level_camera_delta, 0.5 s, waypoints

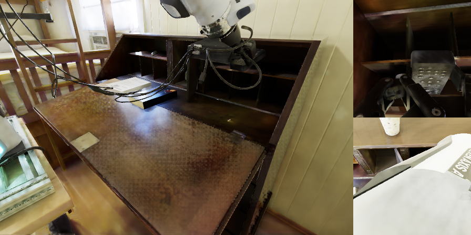R 216 108 603, 59 65 48, -64 1 77, 58. Camera 285, 0 47 88, 100 1 0

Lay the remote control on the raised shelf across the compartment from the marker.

R556509539500502502459
